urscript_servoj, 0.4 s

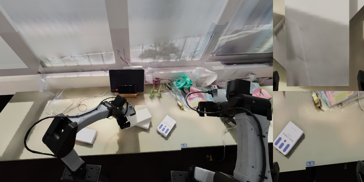R joints -14 76 98 -84 -7 -13, 271 -354 317, 47 2 -88, 2 -100 -1, 98. L joints -31 99 66 -37 12 30, 311 84 82, 18 -35 -92, -89 -46 0, 97. Camera -63 -13 836, 65 4 -76, 6 -100 0
servoj([-0.2410, 1.3292, 1.7046, -1.4715, -0.1238, -0.2277]) # right
rq_move(2) # right
servoj([-0.5373, 1.7340, 1.1514, -0.6377, 0.2078, 0.5183]) # left
rq_move(2) # left

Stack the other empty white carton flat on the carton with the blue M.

rq_move(1) # right
servoj([-0.5286, 1.7295, 1.1321, -0.6328, 0.2195, 0.5271]) # left
rq_move(0) # left
